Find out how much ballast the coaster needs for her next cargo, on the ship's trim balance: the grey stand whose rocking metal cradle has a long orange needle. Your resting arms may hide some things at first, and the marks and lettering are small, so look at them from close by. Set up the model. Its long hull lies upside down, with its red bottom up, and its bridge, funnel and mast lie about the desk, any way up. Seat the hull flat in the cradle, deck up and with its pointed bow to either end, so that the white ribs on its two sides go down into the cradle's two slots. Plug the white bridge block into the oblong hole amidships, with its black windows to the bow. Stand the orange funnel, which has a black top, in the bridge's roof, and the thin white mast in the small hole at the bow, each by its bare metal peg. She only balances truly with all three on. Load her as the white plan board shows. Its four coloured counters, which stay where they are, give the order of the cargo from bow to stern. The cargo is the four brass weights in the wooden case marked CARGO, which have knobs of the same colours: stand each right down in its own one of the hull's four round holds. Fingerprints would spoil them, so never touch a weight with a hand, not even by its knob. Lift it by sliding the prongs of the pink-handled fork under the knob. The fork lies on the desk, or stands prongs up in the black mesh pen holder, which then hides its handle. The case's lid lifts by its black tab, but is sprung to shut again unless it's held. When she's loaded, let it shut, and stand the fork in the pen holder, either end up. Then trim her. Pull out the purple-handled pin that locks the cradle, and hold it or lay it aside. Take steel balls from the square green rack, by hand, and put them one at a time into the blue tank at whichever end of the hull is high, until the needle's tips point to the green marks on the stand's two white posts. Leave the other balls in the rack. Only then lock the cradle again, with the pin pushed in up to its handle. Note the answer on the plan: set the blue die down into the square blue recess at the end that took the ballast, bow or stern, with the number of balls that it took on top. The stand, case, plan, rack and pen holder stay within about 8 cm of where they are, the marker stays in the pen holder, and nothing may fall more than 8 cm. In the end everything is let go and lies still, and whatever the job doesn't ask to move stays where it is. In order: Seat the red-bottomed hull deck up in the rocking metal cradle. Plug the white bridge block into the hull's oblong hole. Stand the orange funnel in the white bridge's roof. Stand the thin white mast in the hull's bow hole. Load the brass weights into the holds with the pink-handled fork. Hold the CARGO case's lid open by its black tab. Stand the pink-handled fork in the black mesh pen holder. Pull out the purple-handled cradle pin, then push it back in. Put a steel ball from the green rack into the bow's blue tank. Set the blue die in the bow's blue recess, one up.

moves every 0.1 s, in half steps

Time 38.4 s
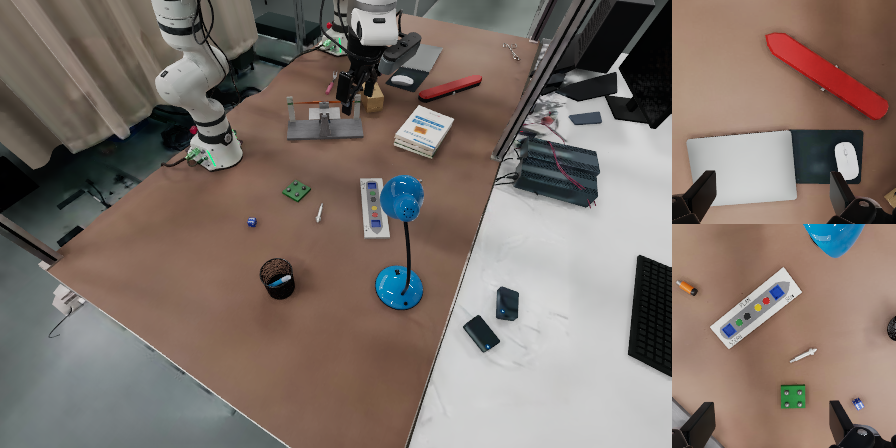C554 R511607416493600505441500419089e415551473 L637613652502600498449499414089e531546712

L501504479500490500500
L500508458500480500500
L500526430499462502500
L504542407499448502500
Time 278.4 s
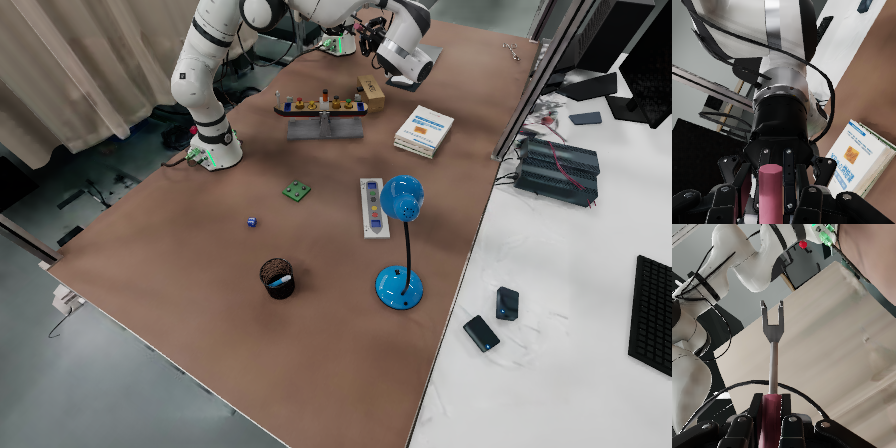C554 R521619562448498586453584473018e450576494 L520613545584532457454584472034e508556679

L501498503500500500461
L501498503502500501471
L499500502502500501481
L498502503502500501482
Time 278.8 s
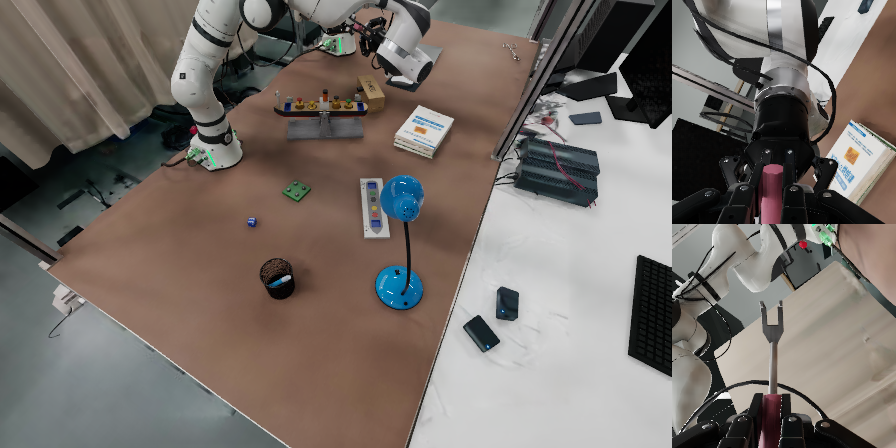C554 R521619562448498586453584473018e450576494 L520612545584532457454584471018e508556679

L498502503502500501482
L498502503502500501482
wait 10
R502500501501500498525
R503500499501500498525
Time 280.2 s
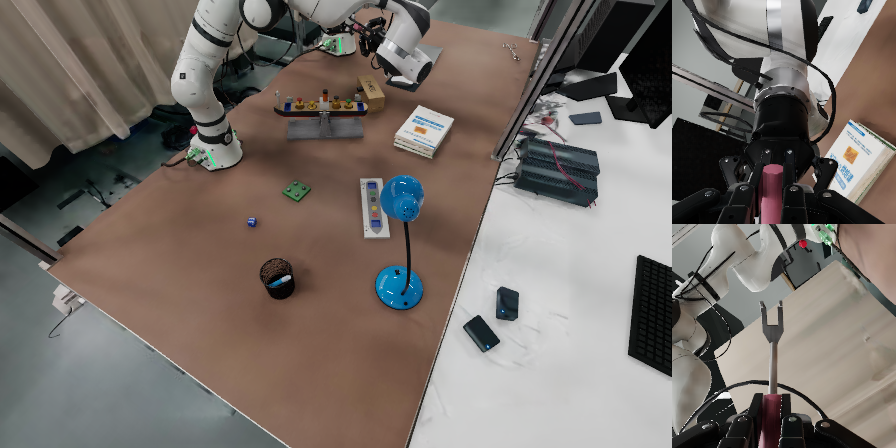C554 R521619562448498586453584473018e450576494 L519613545584532457453584471018e508556679

R503500499501500498525
R503500499501500498516 L504496500
R504504498500500500508 L504496500
R504506498 L504496500
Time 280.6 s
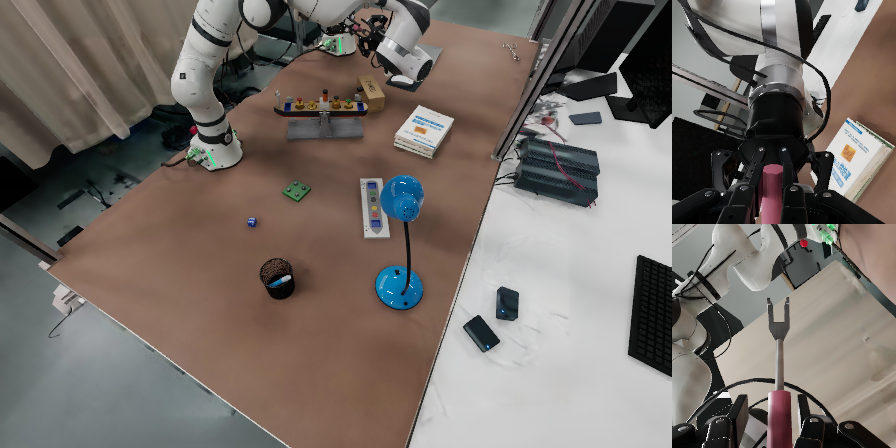C554 R521618562448498585453584473043e450576494 L519613545584533457453584472018e508556679

R504506498 L504496500
R504508498 L504496500
R504508498 L504496500
R504508498 L504496500
R504508498 L503496499
R504508498 L503496499
R514508480 L503496499
R524508463 L500496500
R540508437 L500496500
R552506417 L500496500
R553506415 L500496500
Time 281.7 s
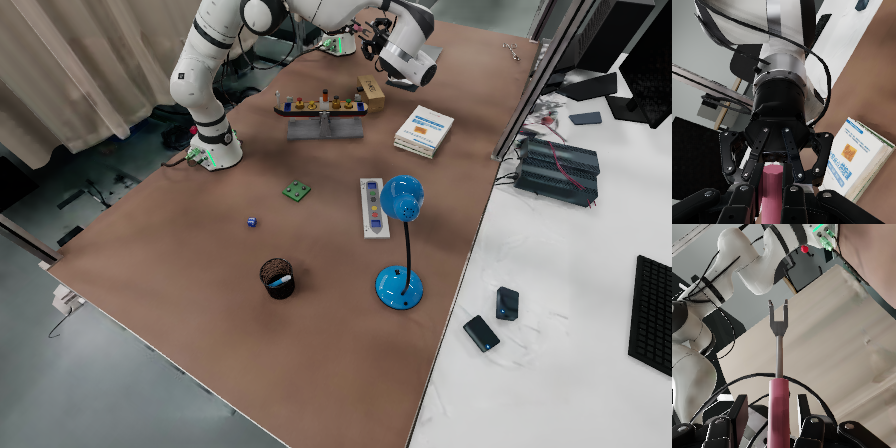C554 R525618554450498587452584474043e452578491 L520613545584533457453584472018e508556679

R550506420 L500496500
R539508442 L500496500
R531506460501494498500 L500494500
R519504479501494498500 L500496500
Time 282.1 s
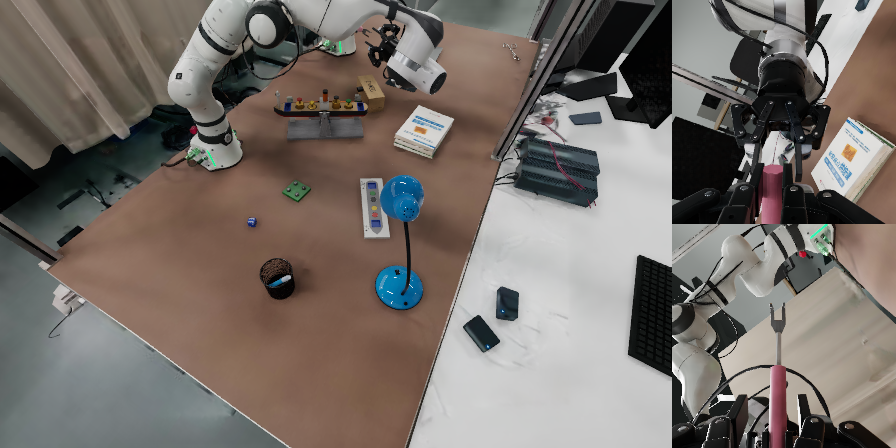C554 R530619545450499587453584474043e456584487 L520613545584533457453584472018e508556679

R513500489503494499500 L500496500
R510498494
R508498495
R506498494
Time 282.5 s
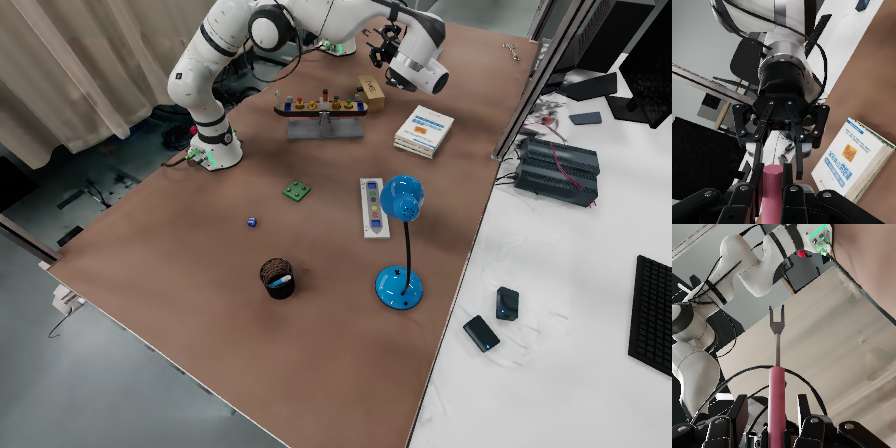C554 R531619545449499586453584473043e457586486 L520613545584533457453584472018e508556679

R506498494
R506496494
R506496494
R506496494
R505496496
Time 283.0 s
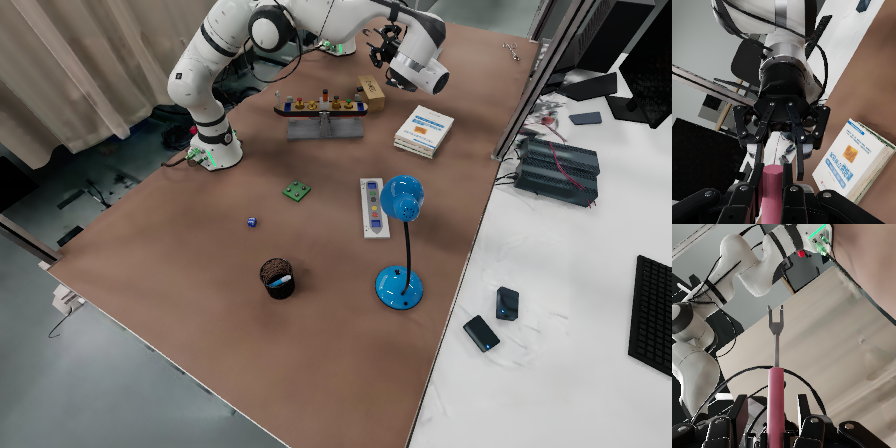C554 R531619545449499586453584473043e457586486 L520613545584533457453584472018e508556679

R505496496
R505498496
R503498495
R503498495
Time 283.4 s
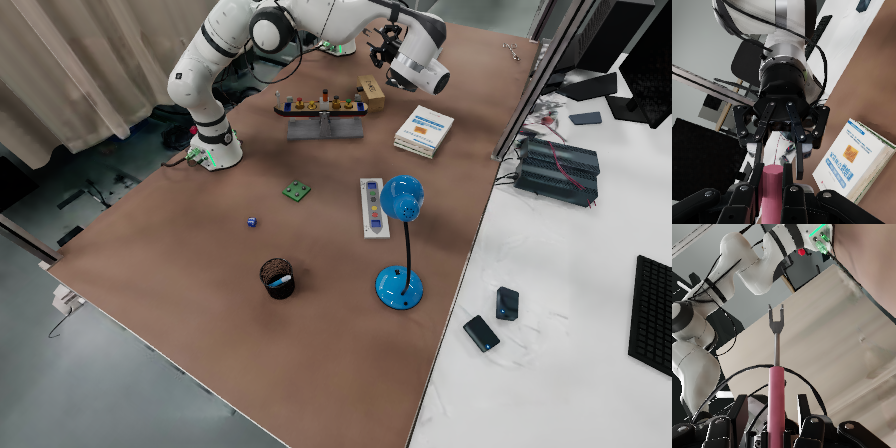C554 R531619545449499586453584473043e457587486 L520613545584533457453584472018e508556680

R503498495
R504498498
R504498498
hold
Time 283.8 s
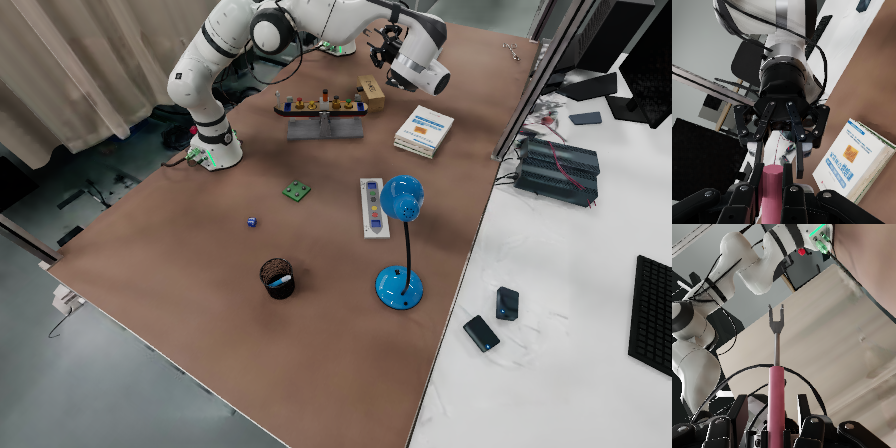C554 R531619545448498586453584474043e458588486 L520613545584533457453584472018e508556680

hold
hold
hold
hold
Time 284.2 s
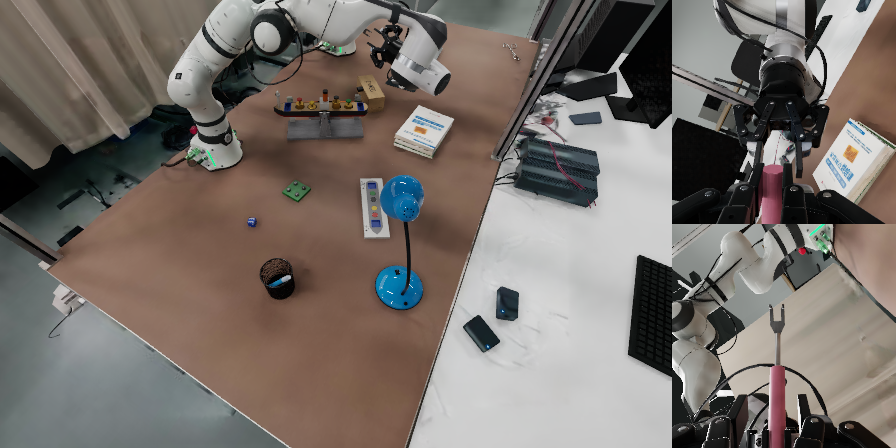C554 R531619545448498586453584474043e458588486 L520613545584533457453584472018e508556680

hold
hold
hold
hold
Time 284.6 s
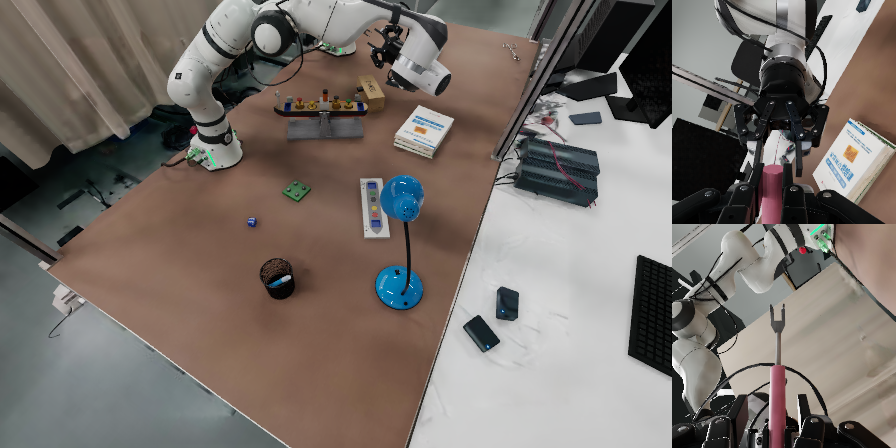C554 R532619544448498585453585474043e458589486 L520613545584533457453584472018e508556680

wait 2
R496496479491500507500 L494490490508506498490
R492492458484500511500 L486482480518514497490
R487488420467500524500 L477480465536526491490
R485486389451498536500 L471482455549536488490
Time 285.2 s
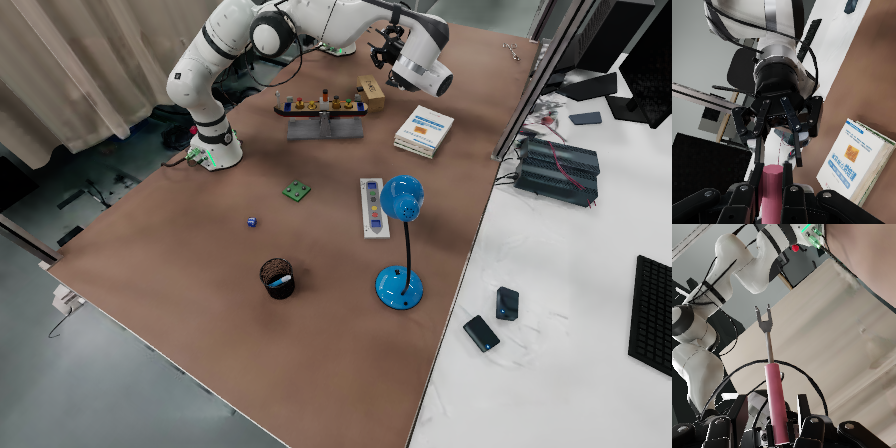C554 R531618538448499585446578468043e458589483 L517611543582533454455588484018e508555680

R481484368436500545500 L470498449559544484490
R481482363425502551500 L471512448561550483490
R480484365421506555500 L474528450563552480490
R481488372418508556500 L473536451564554478490
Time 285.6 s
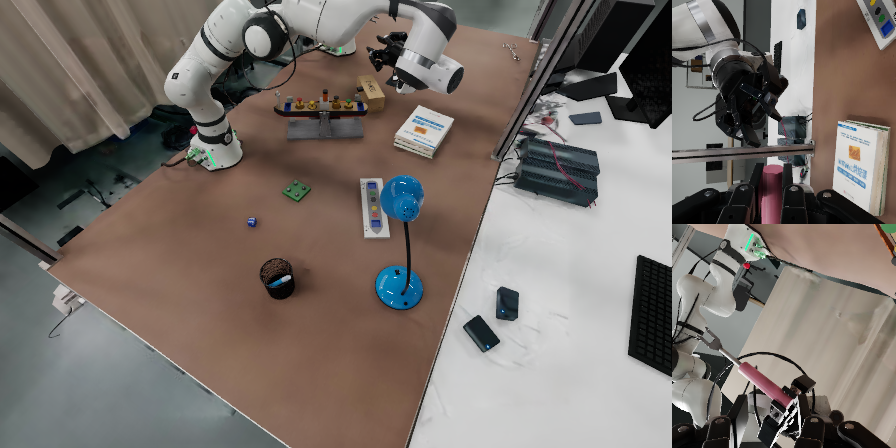C554 R529614518447513584428546448043e457588476 L513611536573539444467592521018e509555680

R478494377418512556500 L471542455562556474490
R477498379416514555500 L468550455560558473490
R476504388420516552500 L468560455555560470490
R475510394425516548500 L468568455553562469490
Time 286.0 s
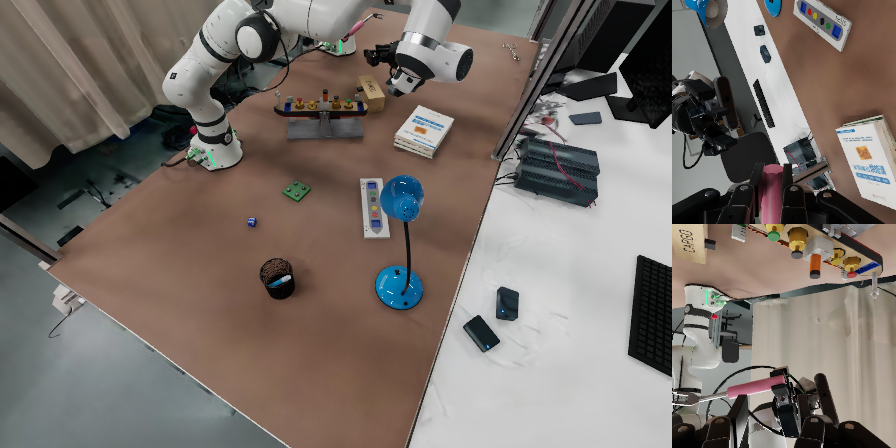C554 R526612502447527581418507444043e455588471 L509615531564544437489586549018e510555680

R472518411437516539500 L469572454549564464490
R470526426446514533500 L470572452545566459490
R471526448459510522500 L470576449540566456490
R472518465469508517500 L470580449538566455490
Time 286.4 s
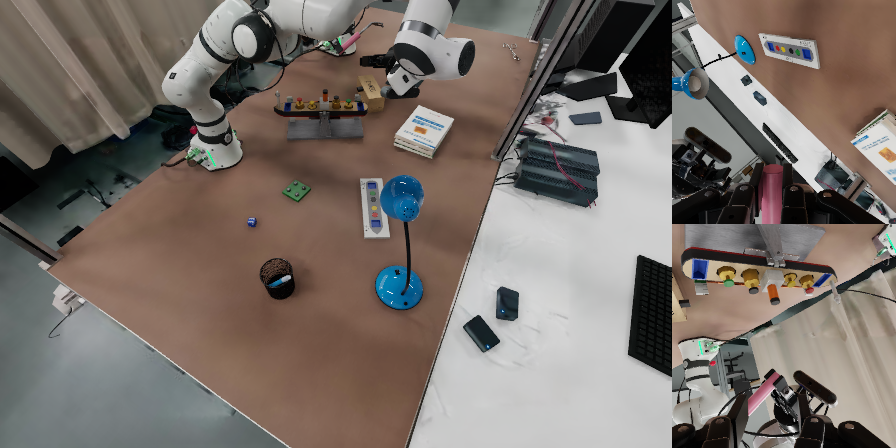C554 R522616490447539575415476453043e455588469 L504625524550548428529569566018e514558676

R478508482480504509500 L469586447533566452490
R481500493488502504500 L470590445531566451490
R483496497492502502500 L469596442526564453490
R486494496495502501500 L469598439520560454490
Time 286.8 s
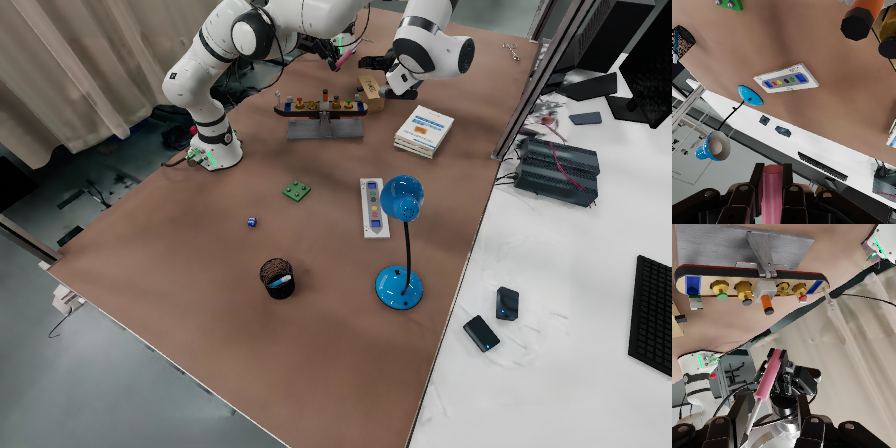C554 R521617488446541574416471455043e454587469 L499638520537548421565547559018e516562671

R486494496 L471588439514550462490
R489494496 L474578442511540469490
R488494497 L478558447508526479490
R488494497 L481542454504518486490
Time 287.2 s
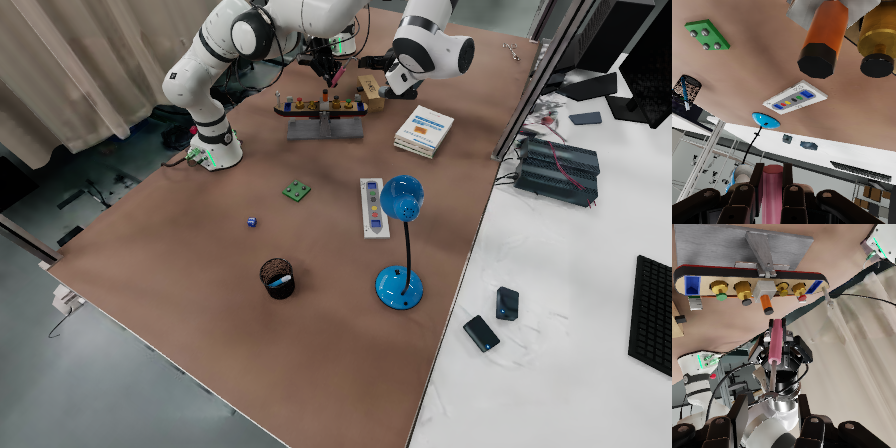C554 R521617488446541574416471455043e454587469 L497649515529548418582532548018e518567665

R488494497 L484522460500512493490
R488494497 L489510468499508497490
R489496496 L493504473
R490496497 L496502475
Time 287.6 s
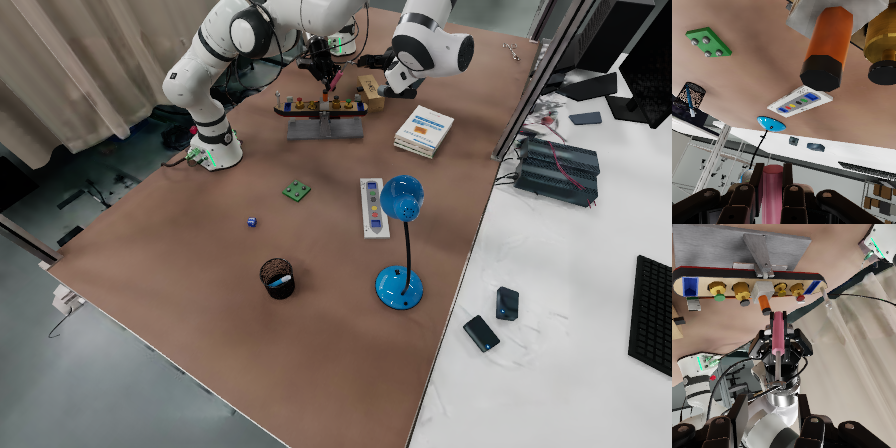C554 R520616488446542573416470455043e454586470 L495651514528548417584530545018e518569663

R494500499 L498502476
R497504498 L497504477
R497508498 L497504477
R498510499 L497506477
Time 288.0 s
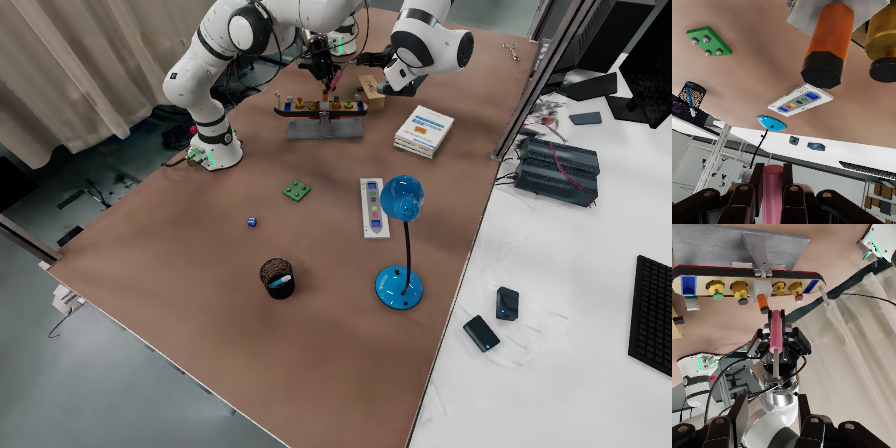C554 R520615488446542573416469456043e453585470 L495651514528548417584530545018e518569663

R498510499 L497506477
R499510497 L496506479
R499510497 L496506479
R499510497 L496506479
R499508497 L496506479
R501508498 L497506477
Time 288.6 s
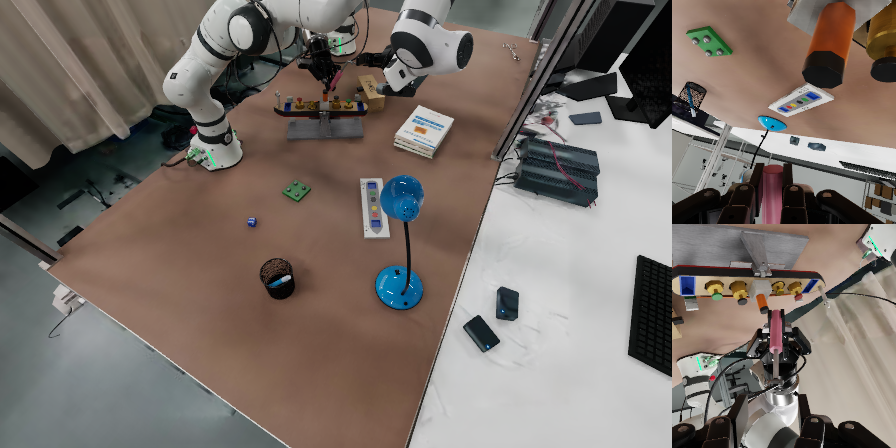C554 R520615488446542573416469456043e453585470 L495651513527548417584530545018e518569663

R501508498 L498506480
R501508498 L498504485
R501510498 L497502489
R501510498 L496500491
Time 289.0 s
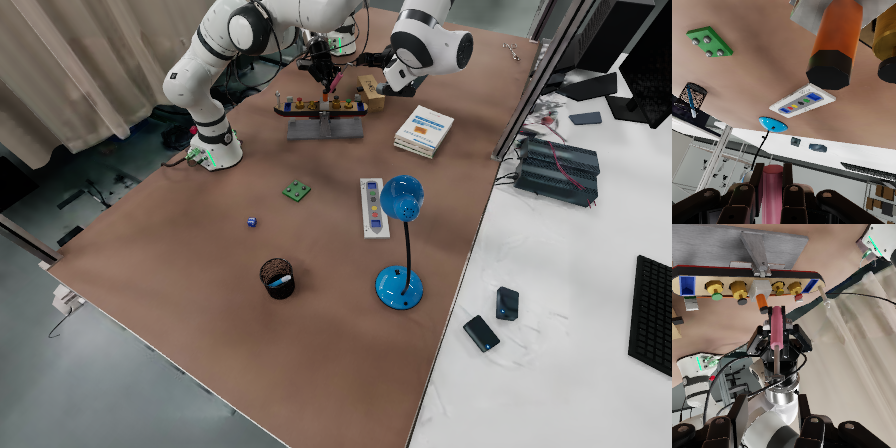C554 R520615488446542573416469456043e453585470 L495652512527548416584530545018e519571662

R501508498 L498498492
R501508498 L498500492
R501508498 L500500493
R501508498 L500500493
R501508498 L499500495
R501508498 L499500495
R501508498 L499500495
R503508499 L499500495
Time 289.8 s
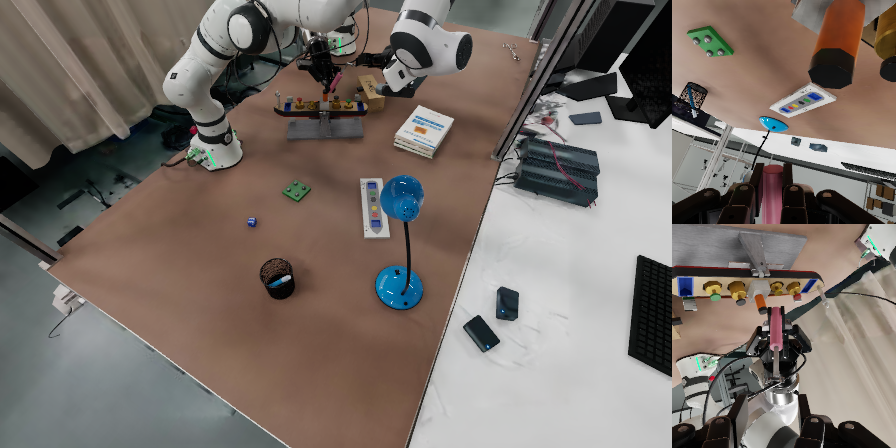C554 R519615488446541573416468456043e453584470 L495651512527548416584530544018e519571662

R504506500 L499500495
R505506499 L499500495
R505506499 L499500495
R505508499 L499502497
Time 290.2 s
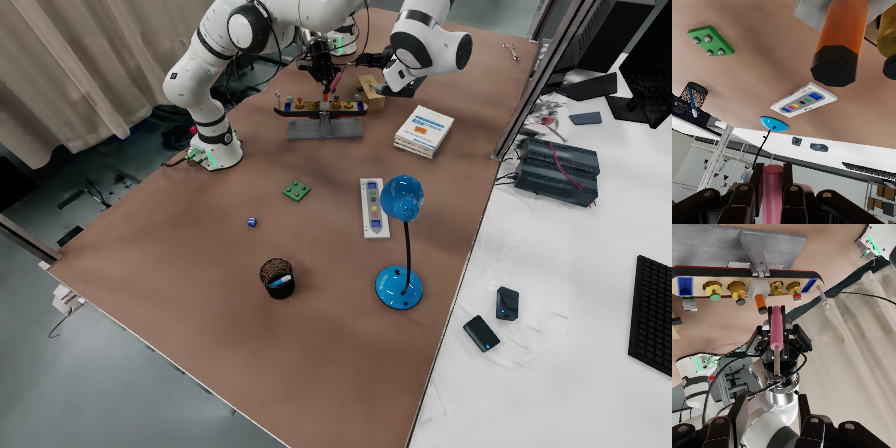C554 R519615488446541573416468456043e453584471 L495651511527548416584530544018e519571661

R505508499 L499502497
R505508499
R505508499
R505508499
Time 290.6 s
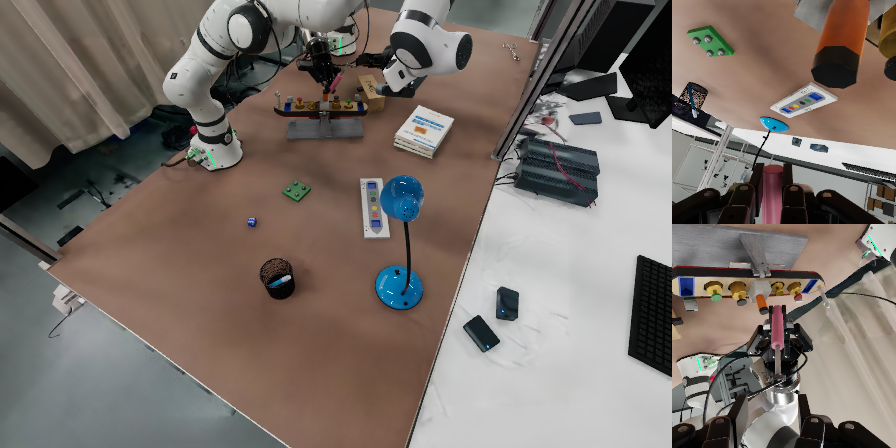C554 R519615488446542573416469456043e453584471 L495652511527548416584530544018e519572661

R503506499
hold
hold
hold
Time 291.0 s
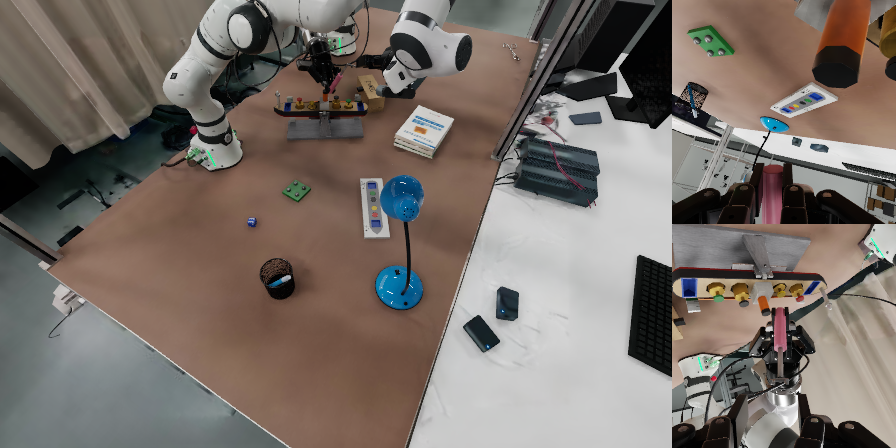C554 R520616488447542573416470456043e453584471 L495652511527548416584530544018e519572661

hold
hold
R492506509
R483512518
R472518532499500497500
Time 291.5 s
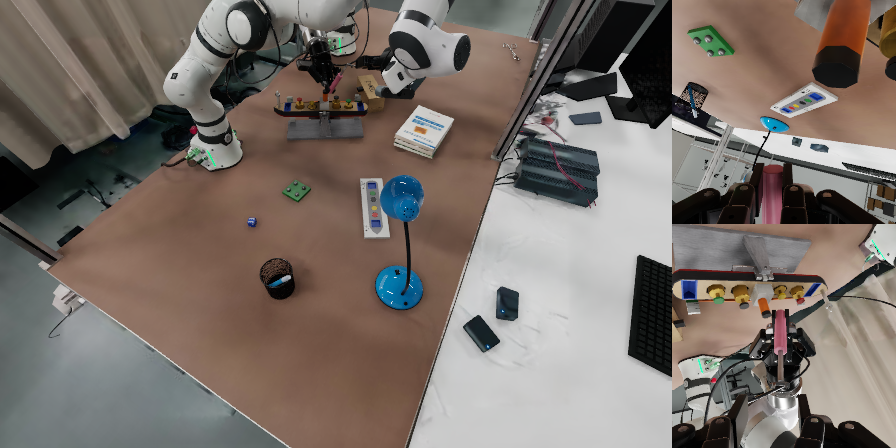C554 R519618489447543573415470456043e452581473 L495652511527548416584530544018e519572661

R462520545
R461518546
R459514545
R465512540
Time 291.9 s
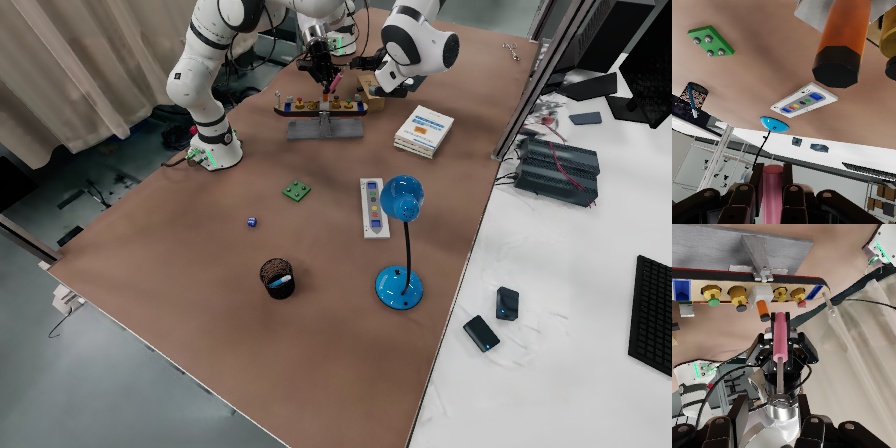C554 R515621495446545572416470455043e447574479 L495652511527548416585530544018e519572661

R468512534
R473512530
R477512526
R484508519
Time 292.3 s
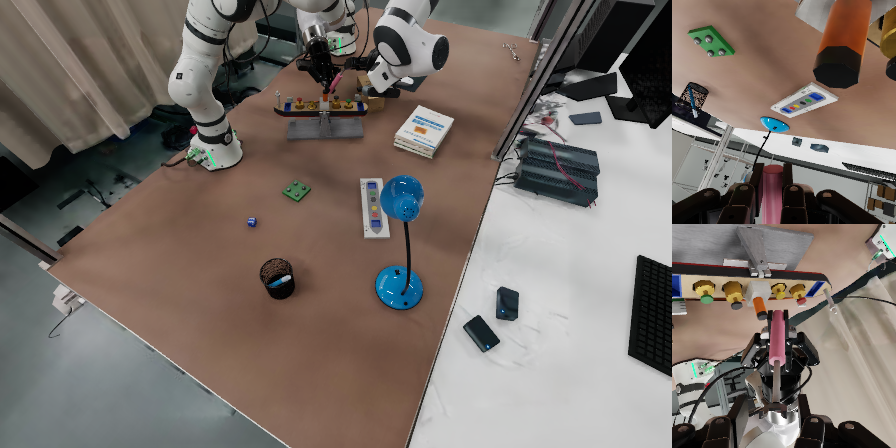C554 R511623499447544572415471456043e443569482 L495652511527548416585530544018e519572661

R491502511
R496500507
hold
hold
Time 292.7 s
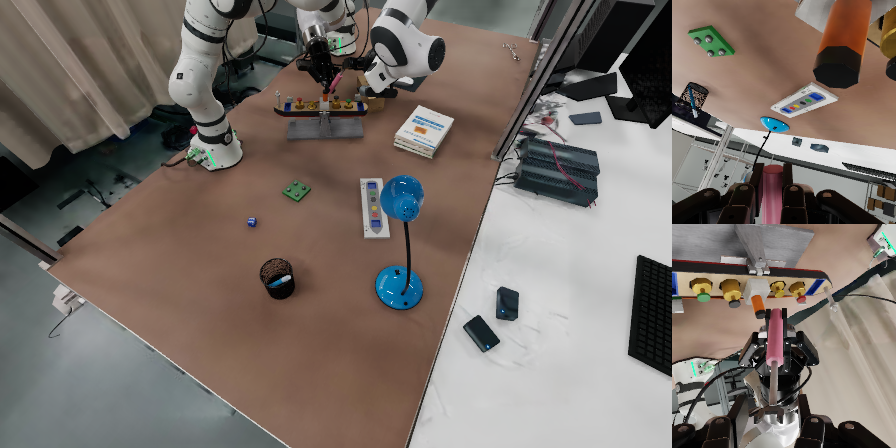C554 R510623500447543573415471456043e442567482 L495652511527548416585530544018e519572661

R503500502
R503500502
R503500502
R503498502
R504498500
R504498500
R504498500
R504500500
R504500500498500499460
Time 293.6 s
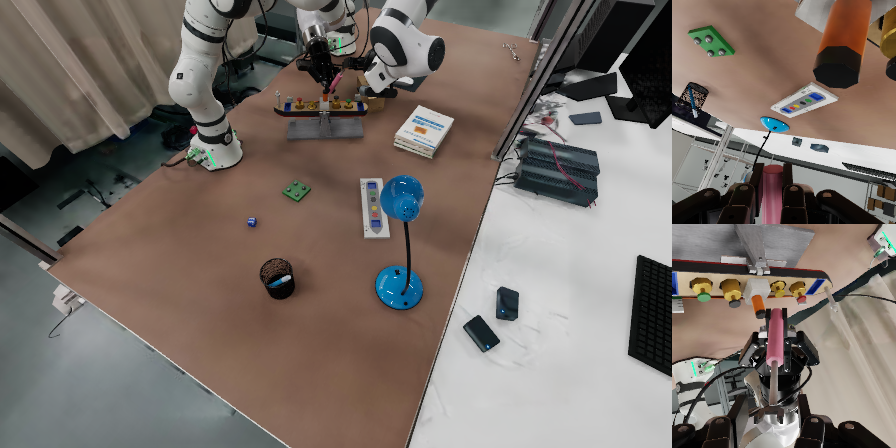C554 R510623500447543573415471456043e442567482 L495652511527548416585530544018e519572661

R504500500498500499460
R503498502500500500460
R502498501500500500469
R502498501500500500479
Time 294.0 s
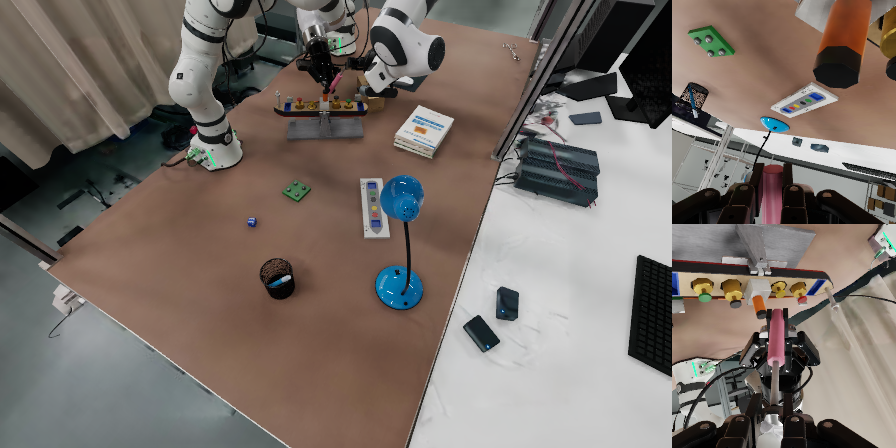C554 R510623500447544573415471456021e442567482 L495652511526548416585530544018e519572661

R502498501500500500480
R502498501500500500480
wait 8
L502500501500500500525
L500500500500500500525
L500500500500500500525
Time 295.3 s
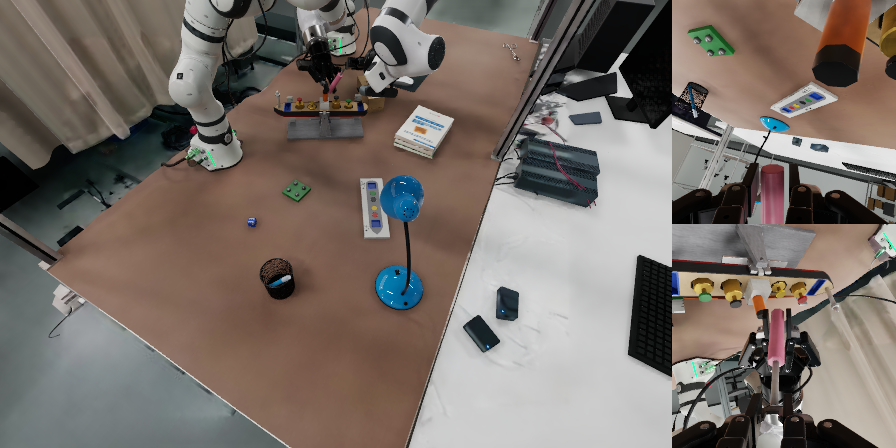C554 R510623500447544573415471456021e442567482 L495652511527548416584530544032e519572661

L499500502500500500516
L497500501500500500506
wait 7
L494490518
L488482535
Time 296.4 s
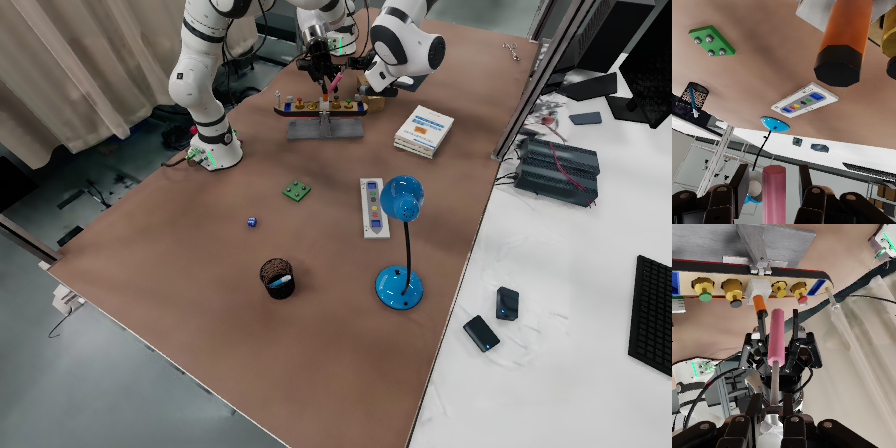C554 R510623500447544573415471456021e442567483 L495651511526548416585530544043e519571662

L482466561
L481452586
L485446596
L491448597
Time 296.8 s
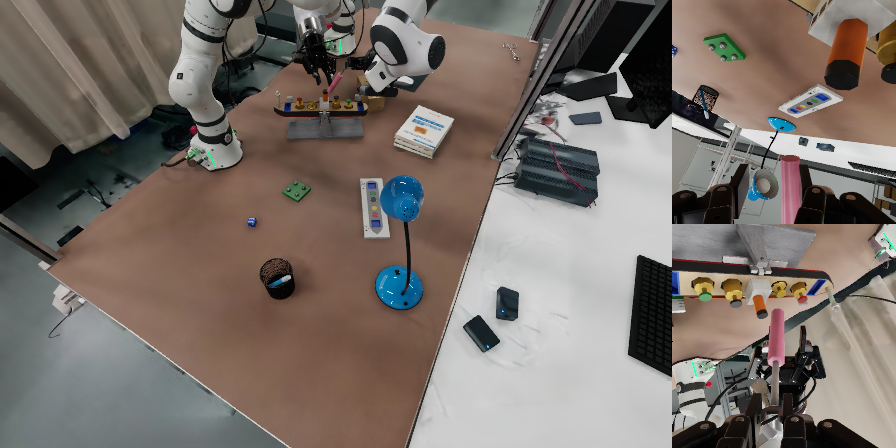C554 R510623500447544573415471456021e442567483 L490647516524548415586530542043e518567665

L501460584500494500500
L508472572500492500500
L515486553502492501500
L517494538502492501500
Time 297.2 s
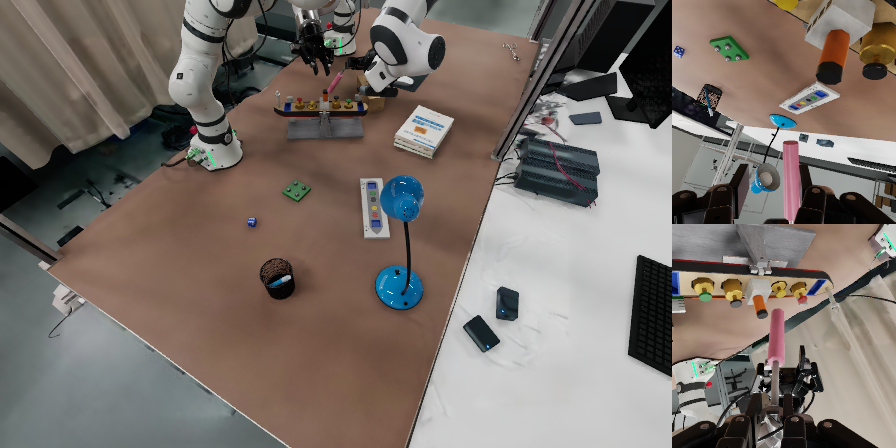C554 R510623500447544573415471456021e442567482 L488642524525547415586529541043e516560673

L518496529501492503500
L516498524501492503500
L515496521501492503500
L514496520501492503500
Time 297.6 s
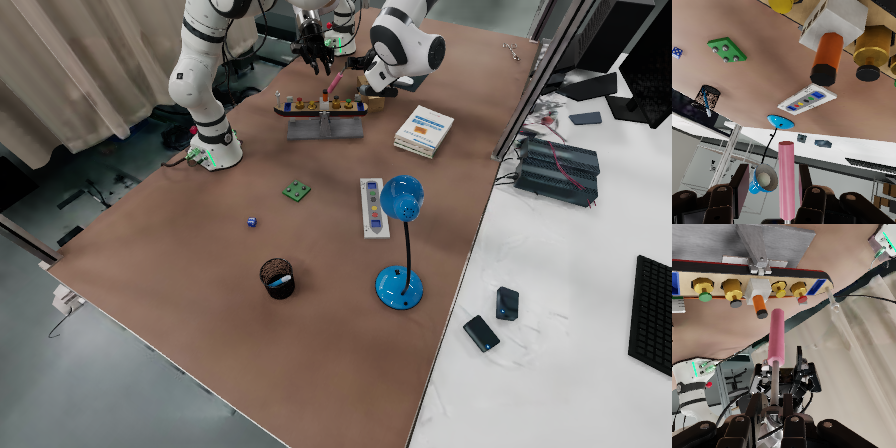C554 R510623500447544573415471456021e442567482 L488643525525547416586529542043e516560673

L512494519501494503500
L512494519499494502500
L512494519499494502500
L512494519499494502500
L512494519499494502500
L512494519499494502500
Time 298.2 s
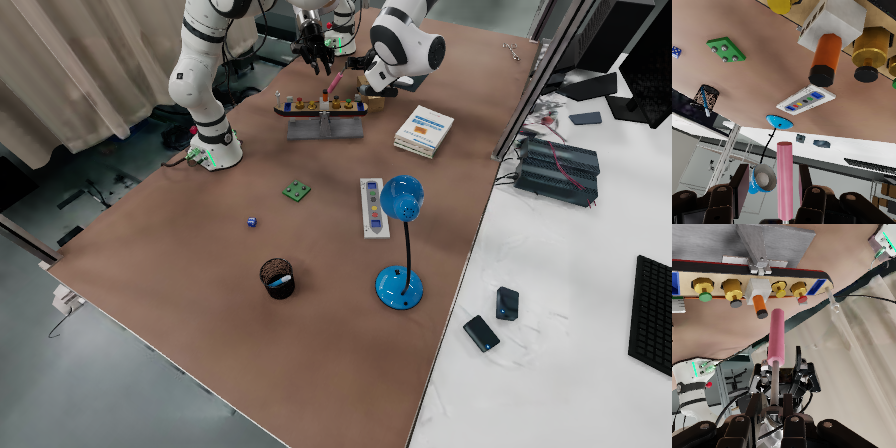C554 R510623500447544573415471456021e442567482 L489643526525547416586530543043e515560674

L510494518
L506494513
L505496508
L502498504
